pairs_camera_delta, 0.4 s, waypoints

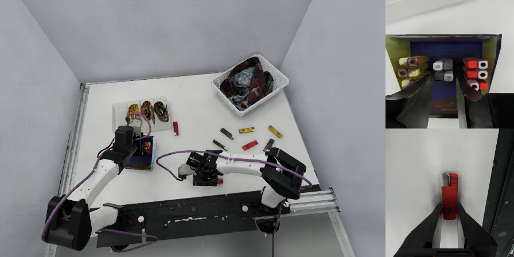R 74 236 979, -16 49 86, 3 87 -49, 22. L -250 79 993, 6 -27 96, 100 6 -5, 31. Camera 987, -2 -48 -87

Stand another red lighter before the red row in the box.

R: position x=-13 y=-31 z=-59 rotation rx=-5.4 ry=+4.1 rz=+13.2 grip=-10 | L: position x=+0 y=-23 z=-39 rotation rx=+8.1 ry=+1.8 rz=-0.7 grip=-1
